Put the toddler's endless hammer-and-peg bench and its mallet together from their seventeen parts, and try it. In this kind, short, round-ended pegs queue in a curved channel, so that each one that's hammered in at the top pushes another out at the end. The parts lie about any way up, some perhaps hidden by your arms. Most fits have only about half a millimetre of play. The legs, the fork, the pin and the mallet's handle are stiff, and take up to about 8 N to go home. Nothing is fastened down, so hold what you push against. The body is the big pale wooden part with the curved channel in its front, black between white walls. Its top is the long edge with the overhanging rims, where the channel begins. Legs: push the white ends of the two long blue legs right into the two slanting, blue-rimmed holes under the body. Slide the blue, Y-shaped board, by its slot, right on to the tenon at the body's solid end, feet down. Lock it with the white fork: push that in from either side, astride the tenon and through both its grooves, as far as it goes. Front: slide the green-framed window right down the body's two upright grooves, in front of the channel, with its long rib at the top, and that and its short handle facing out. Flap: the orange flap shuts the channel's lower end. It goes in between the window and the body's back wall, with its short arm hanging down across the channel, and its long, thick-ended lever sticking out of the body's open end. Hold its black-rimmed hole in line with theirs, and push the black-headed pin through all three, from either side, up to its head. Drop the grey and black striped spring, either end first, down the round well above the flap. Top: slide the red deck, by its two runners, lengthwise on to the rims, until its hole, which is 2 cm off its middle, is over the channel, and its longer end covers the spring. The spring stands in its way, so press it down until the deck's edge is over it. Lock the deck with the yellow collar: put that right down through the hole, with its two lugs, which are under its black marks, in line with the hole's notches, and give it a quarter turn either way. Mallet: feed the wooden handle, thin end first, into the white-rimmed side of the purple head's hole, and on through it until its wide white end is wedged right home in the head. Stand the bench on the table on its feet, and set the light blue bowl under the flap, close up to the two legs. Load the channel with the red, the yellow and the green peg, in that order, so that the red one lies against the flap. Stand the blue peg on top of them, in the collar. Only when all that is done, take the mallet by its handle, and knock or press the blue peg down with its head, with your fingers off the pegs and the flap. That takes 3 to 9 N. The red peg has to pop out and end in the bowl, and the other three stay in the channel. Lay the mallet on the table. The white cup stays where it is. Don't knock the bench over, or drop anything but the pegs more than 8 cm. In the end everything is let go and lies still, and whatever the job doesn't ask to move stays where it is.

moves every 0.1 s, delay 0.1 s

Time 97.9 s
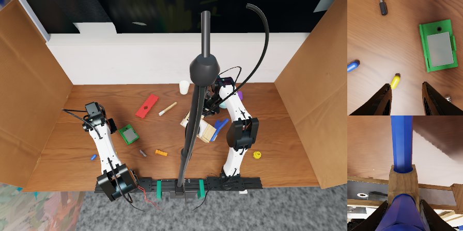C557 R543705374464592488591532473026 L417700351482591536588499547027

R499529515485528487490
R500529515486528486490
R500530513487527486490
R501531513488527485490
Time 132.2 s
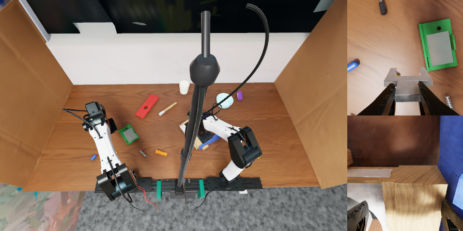C557 R546736358515598514553504415065 L418700351482592536588499547019

R502501497
R500490495498498499500 L509500508499511502490
R498479493498497499500 L518501517497523503490
R500464502500490502500 L529501526496533504490
R500449516504484505500 L537501530496539504490
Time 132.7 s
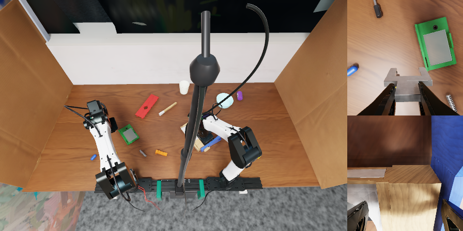C557 R550735352520598505555493417065 L421700355485592536594502533019

R512440527508478508500 L545500530497542504490
R524438531510473509500 L548500529498543504490
R537440527511470507500 L552501527498543504490
R543441523512468505500 L554502525498543504490
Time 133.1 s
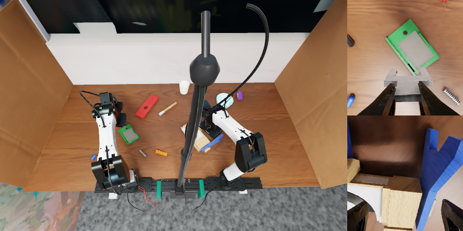C557 R561720358514599510568498427065 L435701365497593536599507491019

R547446516513468502500 L556503522499543503490
R549450511515468499500 L558503519499543503490
R548456504515470496500 L560504515500543503490
R548460500515471493500 L562504512500543503490
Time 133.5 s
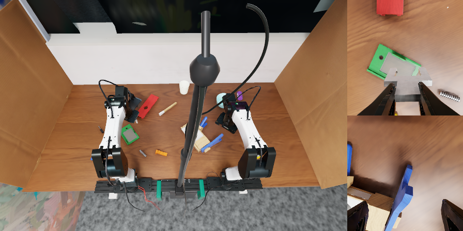C557 R581709358511598519582502443065 L452702372509594533586510449019

R544466497515475492500 L564505508500543503490
R540471496514478490500 L565505506501543503490
R532478494512486492500 L566506500501543502490
R526485492510493494500 L566507496501543502490
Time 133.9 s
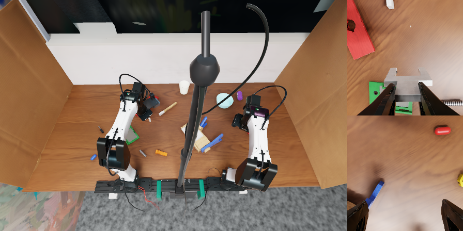C557 R598702354517594530590499456065 L472704376518595527556513418019

R513488498508496497500 L567507492501543501490
R503489503507496499500 L568508489501543501490
R497489508507495500500 L568509483501543501490
R496489508507496500500 L568510480502543500490
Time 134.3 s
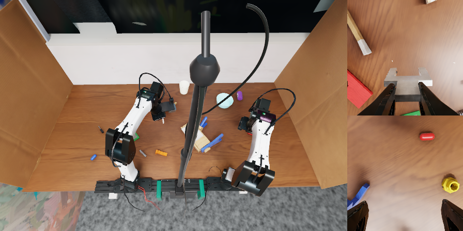C557 R602702352519593532590497457065 L493706374525595519515515402019

R496489508507497500500 L568511474502543500490
R496489508507498501500 L567511471502543499490
R496491506506498501500 L566512466502543499490
R497493505504499501500 L565512463502543498490
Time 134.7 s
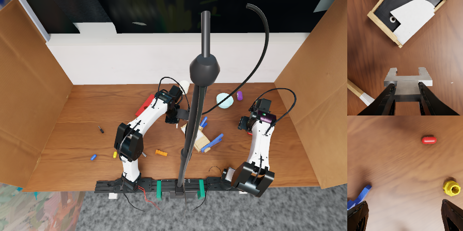C557 R602700353517592536591499459065 L514709367530595508472517405019

R499495503 L563513458501543498490
R500497502 L562514455501543498490
R501497502 L556515452501540498490
R501497502 L551516451501537498490
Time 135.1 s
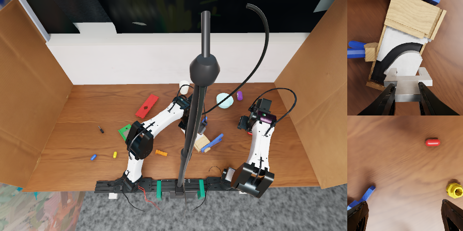C557 R601700354516591537591500459065 L534714355532595497435520426019

R501497501 L541516455500530498490
R501497501 L535516461499525498490
R501497501 L525517474498516498490
R501497501 L519518484498510498490
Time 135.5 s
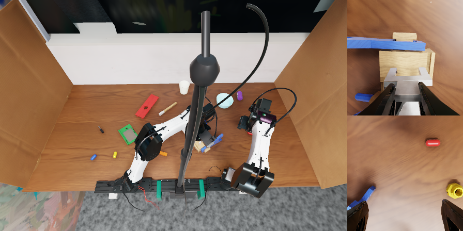C557 R601700354516591537591500459065 L545719343530595490418519446019

R501497501 L513518491498505498490
R501497501 L509519492498503499490
L505517490497503500490
L501516488496503502490
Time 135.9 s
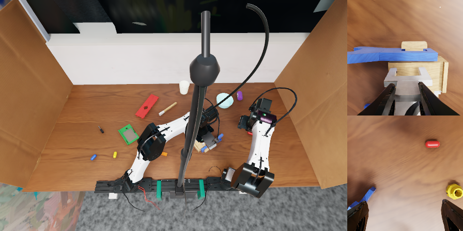C557 R601699354517591538591500459065 L548721344532594491418523448019

L500514488496503502490
L500513488496503501490
L500512488497503501490
L500512488496503501490
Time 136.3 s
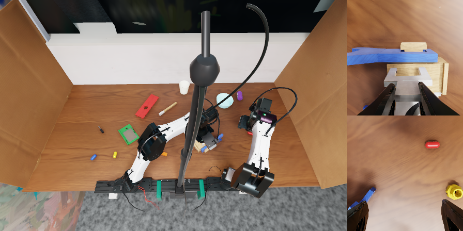C557 R601699354517591538591500459065 L548722343532594490418522448019

L500508490497502501490
L501505494
L501504495
L501503495
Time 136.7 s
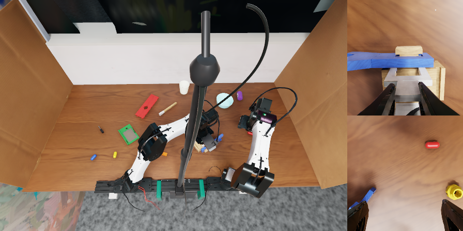C557 R601699354517591538591500459065 L548724342531594489417521449019

L501502495
L501501495
L502500496
L501500496
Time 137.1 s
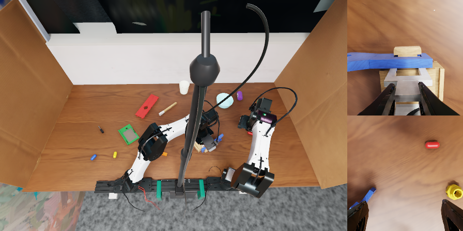C557 R601699354517591538591500459065 L548724342530595488417520449019

L501500497
L501500498
hold
hold
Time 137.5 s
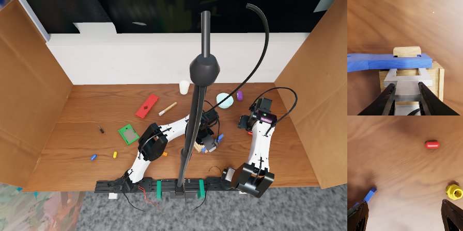C557 R601699354517591538591500459065 L548724341531594487416520449019

hold
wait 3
L502502497
L505503495500501500490
L506505492
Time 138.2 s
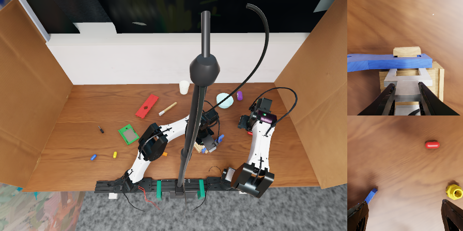C557 R601699354517591538591500459065 L548724340531594487416520449019

L508507491499501501490
L505506494
L503505497
L502504499
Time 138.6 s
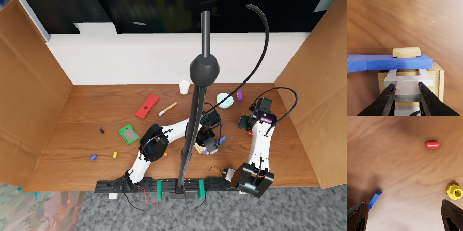C557 R601699354517591538591500459065 L550725339531594486416520450019

L502504499
L502503499
L502503499
L502503499
L502503499
L502502500
L502502500
L502502500
L502501500
